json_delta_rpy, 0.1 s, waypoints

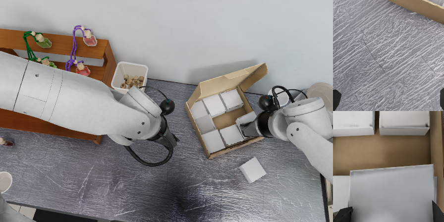R 421 -209 106, 33 19 -93, 49 -87 0, 59. L 340 59 140, 25 -18 -95, -58 -82 0, 81. Camera 106 9 815, 40 7 -91, 17 -99 0

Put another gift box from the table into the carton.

{"right": {"position": {"x": 2.1, "y": -0.7, "z": 1.2}, "rotation": {"roll": -0.1, "pitch": -0.1, "yaw": -0.2}, "grip": 0.67}, "left": {"position": {"x": -0.5, "y": 0.2, "z": -0.5}, "rotation": {"roll": 0.0, "pitch": -0.1, "yaw": 0.1}, "grip": 1.00}}
